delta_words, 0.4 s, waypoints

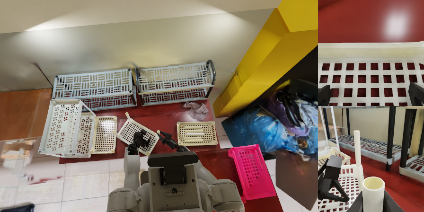R -16 1270 328, -76 -1 65, 65 1 76, 19. L -125 1401 337, 37 68 63, 86 1 -51, 87. Camera 1431, -1 92 39, 100 1 0

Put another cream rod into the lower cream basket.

R left 1 up 22 tipaway 0 close 19 L left 2 down 10 near 5 tipnear 2 open 1
